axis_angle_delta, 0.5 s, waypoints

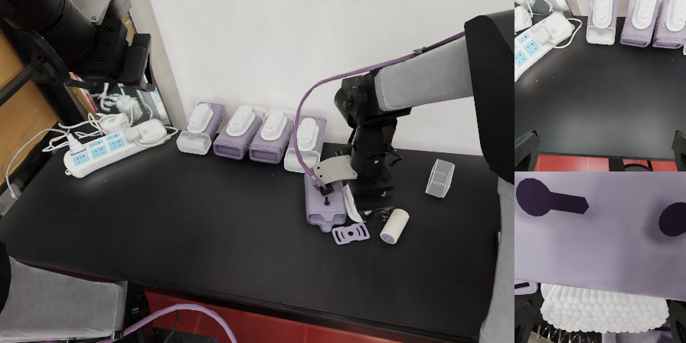R 327 -92 27, -1 -1 -100, 97 26 -1, 90. L 273 276 312, 45 1 -89, 0 -100 -1, 90. Camera -81 0 562, 64 17 -75, 16 -98 -8

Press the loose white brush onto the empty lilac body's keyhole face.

right position: 0.3 0.2 -0.4; rotation: 0.01 -0.83 -0.55 1.1
